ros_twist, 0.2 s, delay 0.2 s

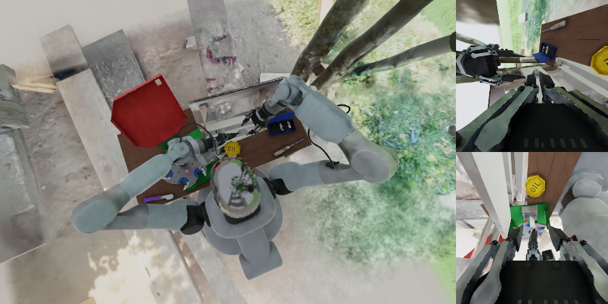R 276 -156 713, -5 55 -83, -100 -9 1, 49. L 274 -112 696, 7 -90 -42, -4 42 -91, 9. Camera 51 23 1626, 17 -7 -98, -37 -93 0

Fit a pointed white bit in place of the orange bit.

right_twist: {linear: {x: -0.009, y: -0.010, z: 0.014}, angular: {x: 0.00, y: 0.03, z: -0.02}}
right_gripper: {position: 0.050}
left_twist: {linear: {x: 0.000, y: 0.000, z: 0.000}, angular: {x: 0.00, y: 0.00, z: 0.00}}
left_gripper: {position: 0.000}
